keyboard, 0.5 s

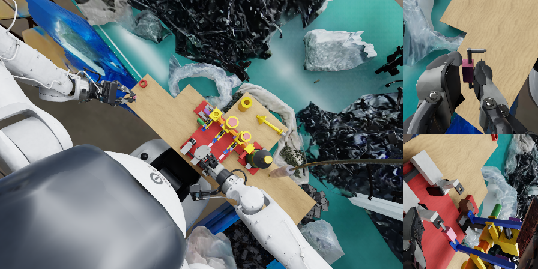R -8 800 -13, -68 45 58, -11 -84 53, 99. L -261 797 211, 86 50 -3, -21 30 -93, 10. Camera 985, 0 100 8, 100 0 0

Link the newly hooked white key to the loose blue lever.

L> d26 f7 s25 i13 e10 l12 x10
